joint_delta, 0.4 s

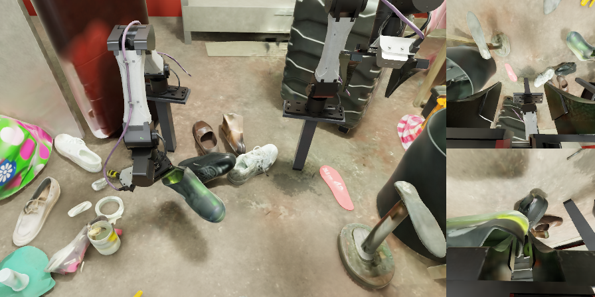R joints 13 130 71 -41 -3 54, 285 -174 217, -19 1 -98, -65 -75 11, 21. L joints 11 85 110 -86 6 10, 278 327 619, 48 -1 -88, 0 -100 0, 87. Camera 866 121 1019, -66 -12 -74, -19 98 0

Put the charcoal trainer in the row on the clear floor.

R476612609482587633479
